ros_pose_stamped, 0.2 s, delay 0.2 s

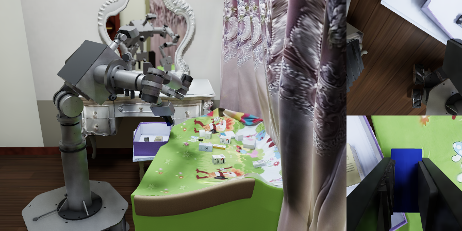R 432 51 113, 50 8 -86, 45 -87 19, 17. L 351 451 212, -1 0 -100, 3 -100 0, 72. Camera -655 -1512 852, 55 76 -34, 81 -58 0
right_pose: {position: {x: 0.4320, y: 0.0508, z: 0.1131}, orientation: {x: 0.932, y: 0.249, z: 0.261, w: 0.029}}
right_gripper: {position: 0.0171}
left_pose: {position: {x: 0.3508, y: 0.4509, z: 0.2123}, orientation: {x: -1.000, y: -0.014, z: 0.007, w: 0.000}}
left_gripper: {position: 0.0720}

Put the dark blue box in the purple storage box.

right_pose: {position: {x: 0.3707, y: 0.0884, z: 0.0083}, orientation: {x: 0.884, y: 0.394, z: 0.250, w: 0.028}}
right_gripper: {position: 0.0159}
left_pose: {position: {x: 0.3514, y: 0.4479, z: 0.2123}, orientation: {x: -1.000, y: -0.013, z: 0.006, w: 0.000}}
